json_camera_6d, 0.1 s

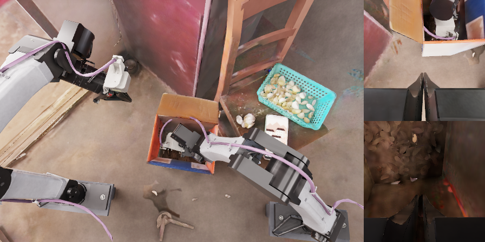R 72 111 876, -12 11 99, 17 -98 13, 6. L -153 -63 622, 78 32 55, -20 94 -27, 0. Camera 735, -4 -28 -96
{"right": {"position": [0.072, 0.111, 0.876], "rotation": [-0.977, -0.188, -0.099, 0.174, -0.976, 0.134], "gripper": 0.006}, "left": {"position": [-0.153, -0.063, 0.622], "rotation": [0.600, -0.101, -0.794, -0.197, 0.943, -0.269], "gripper": 0.000}}

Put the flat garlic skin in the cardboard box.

{"right": {"position": [0.098, 0.136, 0.910], "rotation": [-0.983, -0.184, 0.015, 0.184, -0.973, 0.141], "gripper": 0.001}, "left": {"position": [-0.153, -0.063, 0.622], "rotation": [0.599, -0.098, -0.794, -0.198, 0.944, -0.266], "gripper": 0.000}}
